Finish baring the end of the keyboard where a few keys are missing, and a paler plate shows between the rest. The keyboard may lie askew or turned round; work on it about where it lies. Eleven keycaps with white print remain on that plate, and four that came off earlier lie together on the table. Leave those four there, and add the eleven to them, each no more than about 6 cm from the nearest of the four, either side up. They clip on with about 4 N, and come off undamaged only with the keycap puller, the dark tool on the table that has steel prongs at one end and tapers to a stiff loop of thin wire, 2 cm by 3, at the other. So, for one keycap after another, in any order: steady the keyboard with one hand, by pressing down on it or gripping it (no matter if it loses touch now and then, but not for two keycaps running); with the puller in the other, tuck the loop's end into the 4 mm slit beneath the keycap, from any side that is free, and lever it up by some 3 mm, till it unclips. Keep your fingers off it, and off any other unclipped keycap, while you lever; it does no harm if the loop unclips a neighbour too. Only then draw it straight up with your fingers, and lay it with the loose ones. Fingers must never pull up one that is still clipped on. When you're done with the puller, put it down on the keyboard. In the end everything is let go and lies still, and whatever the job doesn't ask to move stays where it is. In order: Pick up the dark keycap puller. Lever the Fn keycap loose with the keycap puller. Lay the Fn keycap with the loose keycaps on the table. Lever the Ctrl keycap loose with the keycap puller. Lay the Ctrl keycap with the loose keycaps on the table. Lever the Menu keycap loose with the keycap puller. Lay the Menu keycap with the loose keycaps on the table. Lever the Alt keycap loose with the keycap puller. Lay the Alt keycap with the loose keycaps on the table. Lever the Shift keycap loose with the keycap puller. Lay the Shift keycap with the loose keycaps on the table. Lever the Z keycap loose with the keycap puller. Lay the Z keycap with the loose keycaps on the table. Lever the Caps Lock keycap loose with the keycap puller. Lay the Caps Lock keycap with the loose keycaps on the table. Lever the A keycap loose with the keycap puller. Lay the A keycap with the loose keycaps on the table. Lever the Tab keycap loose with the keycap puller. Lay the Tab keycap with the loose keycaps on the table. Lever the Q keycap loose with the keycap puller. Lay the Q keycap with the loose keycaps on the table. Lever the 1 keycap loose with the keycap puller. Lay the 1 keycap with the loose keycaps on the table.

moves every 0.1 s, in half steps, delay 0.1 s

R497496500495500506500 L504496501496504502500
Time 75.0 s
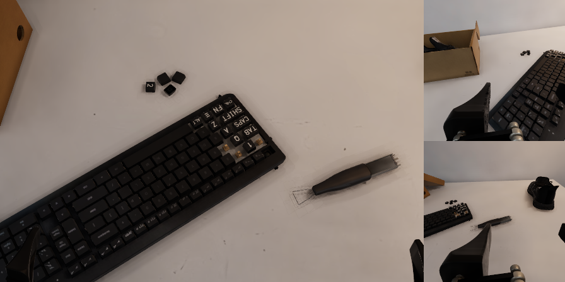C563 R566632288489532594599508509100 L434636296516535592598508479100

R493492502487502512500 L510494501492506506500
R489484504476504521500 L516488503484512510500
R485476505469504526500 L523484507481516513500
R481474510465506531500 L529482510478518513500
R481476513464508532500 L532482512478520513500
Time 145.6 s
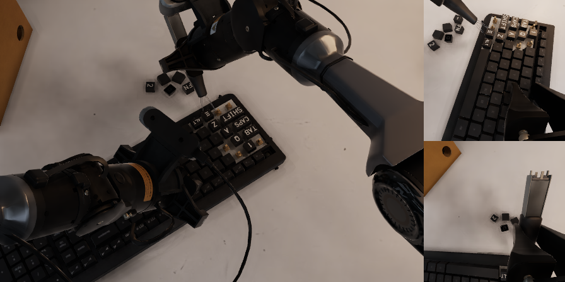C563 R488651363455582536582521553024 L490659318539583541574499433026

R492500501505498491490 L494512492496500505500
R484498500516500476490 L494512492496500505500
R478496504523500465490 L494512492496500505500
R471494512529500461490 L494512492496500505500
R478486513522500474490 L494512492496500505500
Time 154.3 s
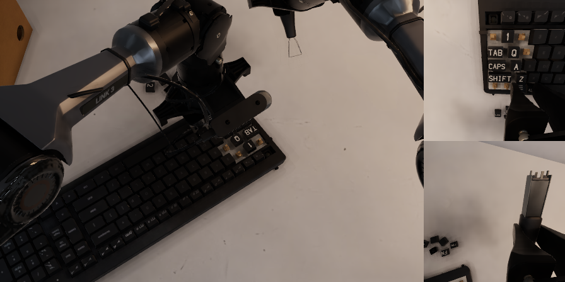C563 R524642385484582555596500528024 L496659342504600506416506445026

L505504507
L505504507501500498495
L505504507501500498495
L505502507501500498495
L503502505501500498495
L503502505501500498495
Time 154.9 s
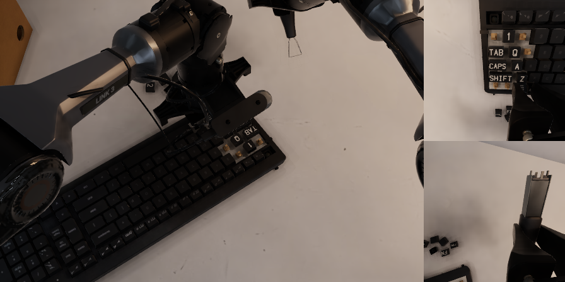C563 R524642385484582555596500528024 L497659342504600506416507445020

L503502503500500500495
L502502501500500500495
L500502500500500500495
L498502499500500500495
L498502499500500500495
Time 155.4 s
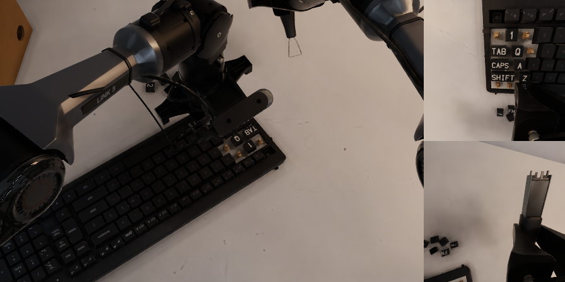C563 R524642385484582555596500528024 L497659343505600507417508446014

L498502499500500500495
L500500497500500500508
L501498496
L502494494
L504490493
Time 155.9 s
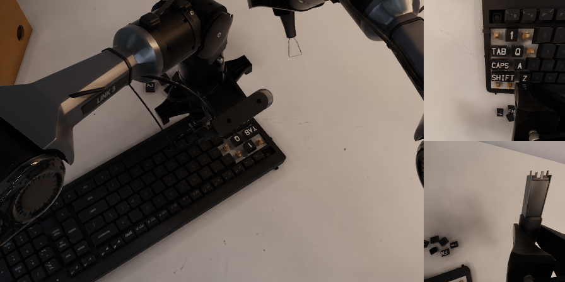C563 R524642385484582555596500528024 L497659343505600507417508446014

L504484490
L505478488
L505466488
L504452490
L505454491
L505460491
L502466494
L500468497
L501468496
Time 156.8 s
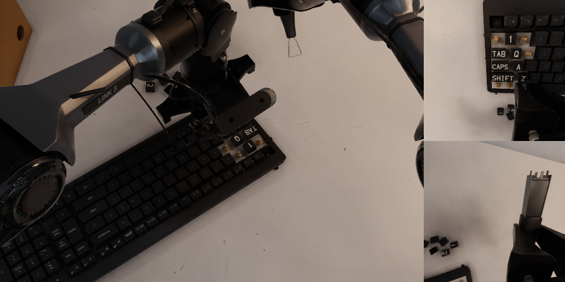C563 R524642385484582555596500528024 L498658342504600506416507446014

L501468496
L501472498
L500482500
L500494500
hold
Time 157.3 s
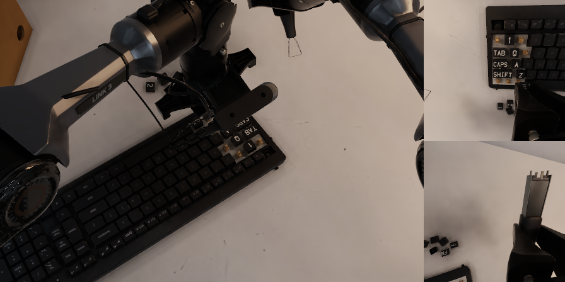C563 R524642385484582555596500528024 L498654342505600507416508446014

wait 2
L495500503497494497500
L489498506494486495500
L477496511489476488500
L470494516485466484500
L463496518483462483500
L463498515482460481500
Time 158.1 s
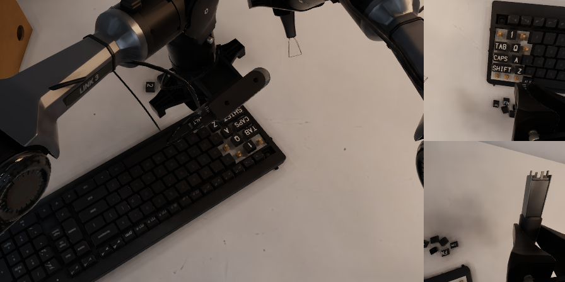C563 R524642385484582555596500528024 L495653343510599503424510435014

L464500516482460481500
L465504512480460480500
L465508512480462480500
L465510512480462480500
L467512513482460481500
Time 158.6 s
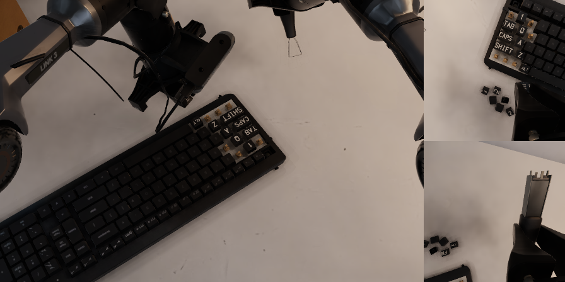C563 R524642385484582555596500528024 L489652347522598497444510418014

L468514515483460480500
L471518517483460480500
L473522519484460478500
L476526519483458480500
L475532516483458480500
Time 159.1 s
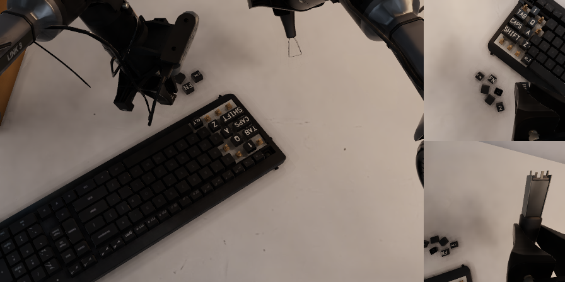C563 R524642385484582555596500528024 L482655349537593492470503405014

L480538514486468485500
L484544512491480489500
L489546509494488495500
L495546503497494497500
L496540502
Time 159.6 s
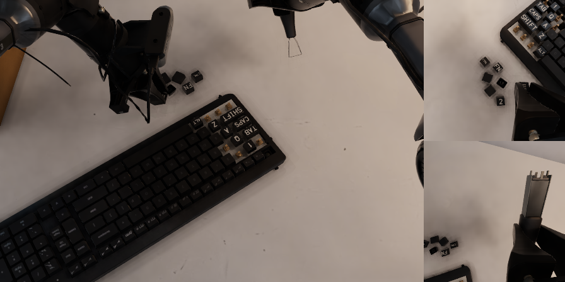C563 R524642385484582555596500528024 L479659352545589494488499401014

L496536502
L496528502
L494522500
L494520500497500500514
L494518500497500500507
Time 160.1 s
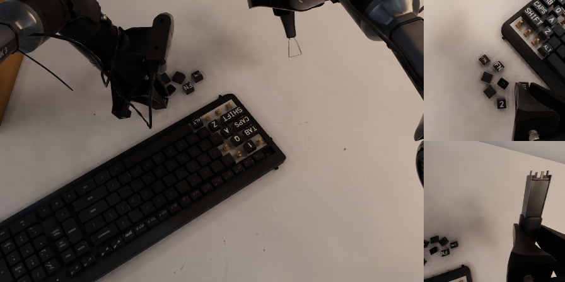C563 R524642385484582555596500528024 L479662352545589494488500401017

L494518500
L494516500
L496512502
L499508502
L499504502
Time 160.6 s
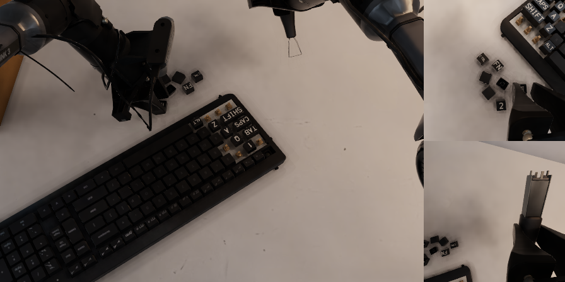C563 R524642385484582555596500528024 L479664351545589493487498401022

L499486502
L499468502
L510450485500484503505
L522436469502468504505
L526442456502456507500
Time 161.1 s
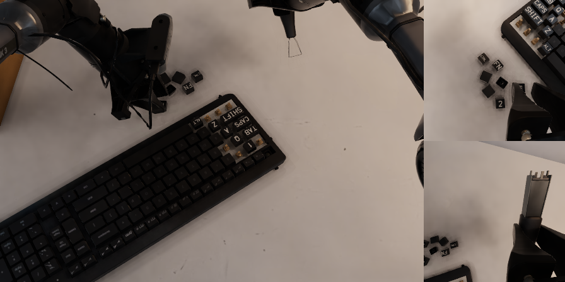C563 R524642385484582555596500528024 L479662351545589493489498401023

L530460451502452510500
L525478450503452508500
L520486451503450508500
R477500490498496499490 L517490451506450505500
R455500482498490499490 L514490451507450504500
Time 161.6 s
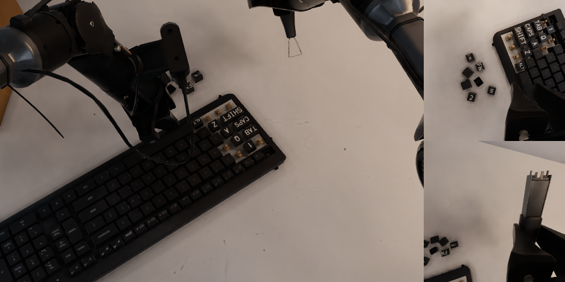C563 R524642385484582555596500528024 L484655340540592508524498403026

R432500472498486499490 L510490455510456501500
R417502461498484499490 L509490460511460499500
R417502458498484499490 L506490466510464498500
R421502457498484499490 L508490467510468495500
R425502455497484497490 L508490467511470494500
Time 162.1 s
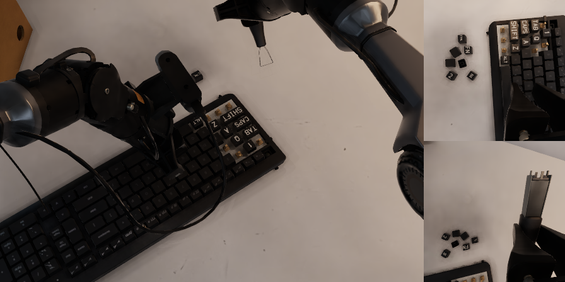C563 R510642379478582553593501537024 L486656330533592521551502414026

R428502455498486496490 L508490467512472492500
R429504453498486496490 L512490468512474489500
R429504451498486496490 L512488471512478486500
R432504450500484497490 L515488471510480485500
R437506450500486497490 L516488476509484487500
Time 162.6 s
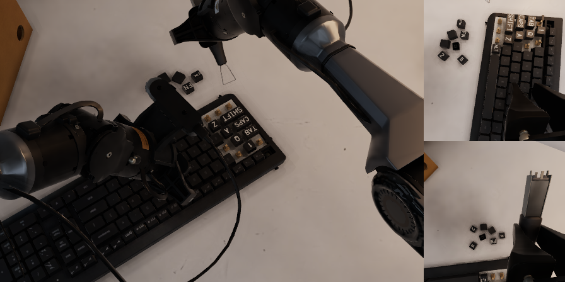C563 R494642371472582550589501546024 L487656322532589532567503425026

R449508455500488497490 L517488480508488488500
R459504464501490496490 L518488486506492490500
R467498474503492497490 L515488489505494491500
R474496478503494497490 L514488491507496492500
R479496481 L512486492505498494500
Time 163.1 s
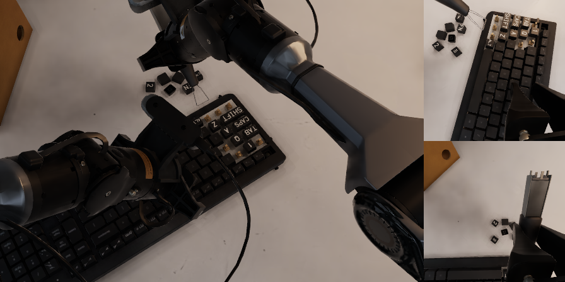C563 R484644363469583547585501553024 L488657318534587536573500432026

R485496487501496498490 L510486495505498494500
R492502493 L510486498505500494500
R497508497 L508488499505502497500
R498510499 L507488501505502497500
R501516498498498496490 L507488501505502497500
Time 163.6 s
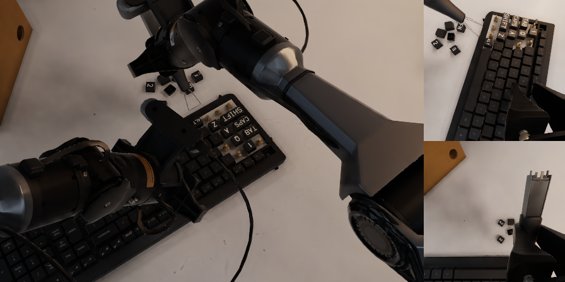C563 R481644361468582547584501554024 L489657318534586537574500433026

R503520497 L507488501505502497500
R503518497 L506490500
R501510496 L503494500
R501506498
R501506498
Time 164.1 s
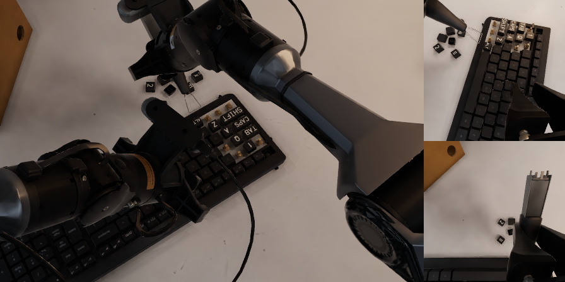C563 R481646361469583547584501554024 L490655318535585539574500432026

R503506497
R500504497
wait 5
R503510500 L501512498
R504520501497500497490 L501524498
R503526500 L498530496
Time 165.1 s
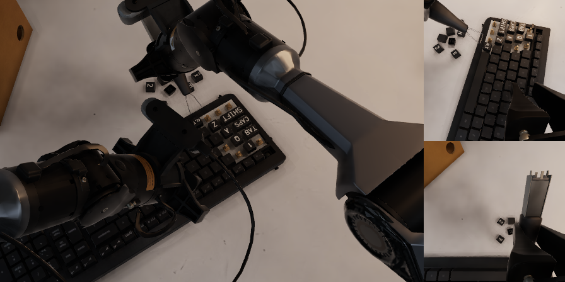C563 R482647361469583546584500555024 L490655318536585540574500432026

R502528501 L497536495
R502518501 L497528495
R502510501 L495526493
R500508503 L492524493
R500506503 L492526493496502502500
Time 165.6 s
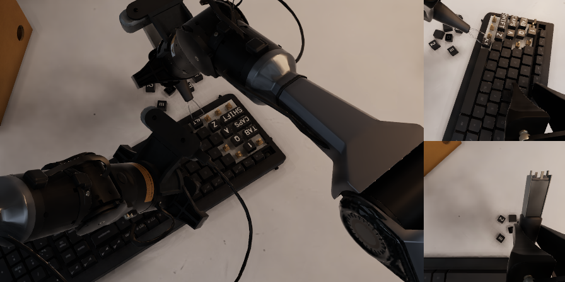C563 R482651361471585545584500555024 L489659317537584541574500433026

R500506503 L494522495
R500506500 L493520496496500505500
R501506498 L491520498495498506500
R501504498 L490520496495498506500
R504502498 L490520496495498506500
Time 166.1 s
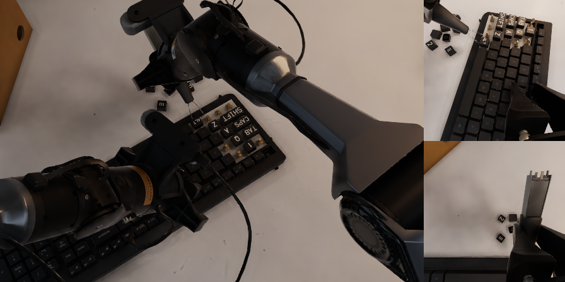C563 R482652360471585545584500555024 L490659317538583541573500432026

R505504497 L490520496495500506500
R505504494 L490518496495500506500
R507504492 L491516498496500505500
R507504492 L493516496496500505500
R507506495 L493516496496498505500
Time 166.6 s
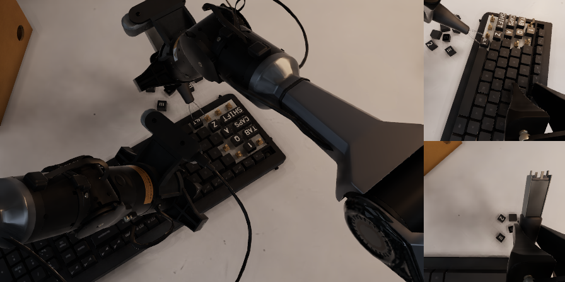C563 R482652360470584546583500555024 L490659317538583541573500432026

R505506497 L491516495496498505500
R505506497 L491516495496498505500
R505506497 L491516495495500506500
R504504498 L491516495495500506500
R503504497 L491516495495500506500
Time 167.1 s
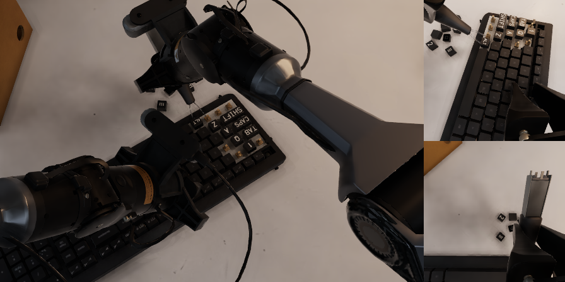C563 R483652360470584546583500555024 L490659317538583541573499432026

R503504497 L490516494495500506500
R503504497 L490516494495500506500
R501504498 L490516494495500506500
R501504498 L490516494495500506500
R501504498 L490516494495500506500
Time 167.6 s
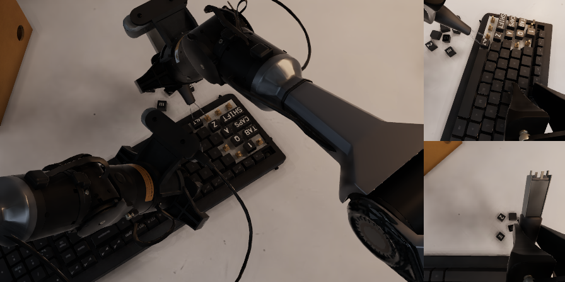C563 R483652359470584546583500555024 L490659317539583541573499432026

R501504498 L490516494496500507500
R501504498 L490516494498500506500
R501504498 L490516494495498506500
R501504498 L489516491495498506500
L491514492496500505500
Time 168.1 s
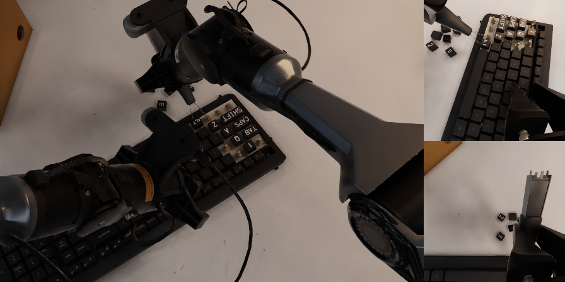C563 R483652359470584546583500555024 L490659318539583541573499432026

L491514492496500505500
R507502504489500509490 L491514492496500505500
R512502508481500521490 L491514492496500505500
R513502509477498533490 L491514492496500505500
R515502510474498536490 L489514491495500506500
R510502506482498527490 L489514491495500506500
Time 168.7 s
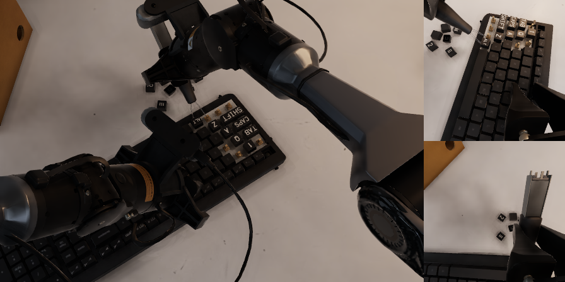C563 R484651360460583539583514555024 L490659318539583541573499432026

R503502503491498513490 L491514492496500505500
R493500499504500493490 L491514492496500505500
R486498498514500478490 L491514492496500505500
R480498504522500469490 L491514492496500505500
R472494507526500464490 L491514492496500505500
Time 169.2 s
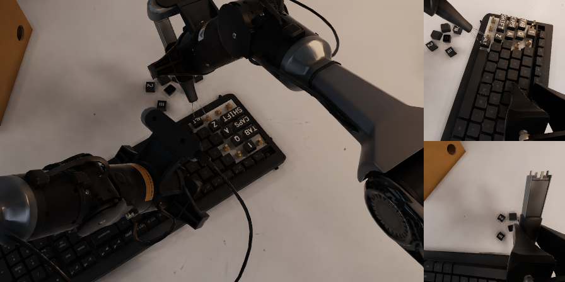C563 R484652361460583538583516554024 L490659318539583541573499432026

R478488510518502476490 L489514491495500506500
R487478512514502491490 L489514491496500507500
R491464511509502502490 L494506495498500506500
R494450510509502508490 L498498499
R504438517510502506490 L502486504496500505500
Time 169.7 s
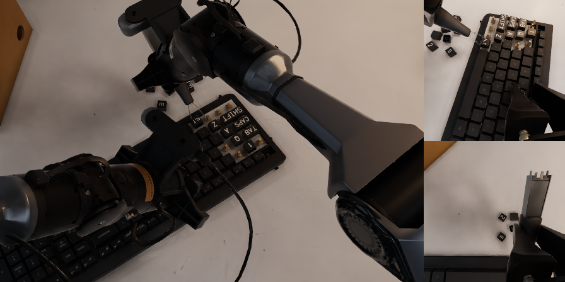C563 R482652360472586543583499555024 L490659318538583541573499432026

R514428526512506508490 L505474507
R538432542512510508490 L504468520493506508500
R556438557512516508490 L502464534491510511500
R564446564512516508490 L504460544494514510500
R568450562512516508490 L507462549492514509500
